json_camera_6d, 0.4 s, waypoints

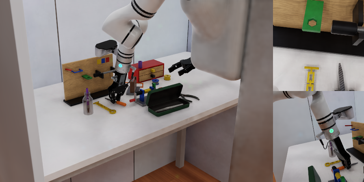R 159 -80 1395, -82 48 -30, -44 -22 87, 66. L -83 32 1377, -21 81 55, 69 -28 66, 20. Camera 578, 0 -92 -39
{"right": {"position": [0.159, -0.080, 1.395], "rotation": [-0.354, -0.850, -0.390, -0.441, -0.216, 0.871], "gripper": 0.066}, "left": {"position": [-0.083, 0.032, 1.377], "rotation": [-0.690, -0.522, 0.502, 0.694, -0.278, 0.664], "gripper": 0.020}}

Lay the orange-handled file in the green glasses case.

{"right": {"position": [0.159, -0.080, 1.394], "rotation": [-0.356, -0.850, -0.389, -0.440, -0.215, 0.872], "gripper": 0.066}, "left": {"position": [-0.087, 0.035, 1.381], "rotation": [-0.689, -0.527, 0.497, 0.693, -0.279, 0.665], "gripper": 0.000}}
